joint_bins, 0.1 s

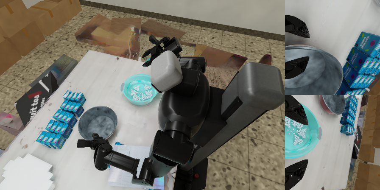R joints 11 -23 -43 -137 24 69 87, 363 -451 330, 70 26 -67, 34 -94 0, 92. L joints -11 9 2 -89 57 55 29, 524 175 58, 58 -20 -79, 25 -88 41, 53. Camera 51 429 1182, 19 -55 -81, -94 -33 0

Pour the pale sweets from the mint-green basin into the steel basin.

128 128 128 128 128 128 128 255 134 128 133 115 135 135 136 147
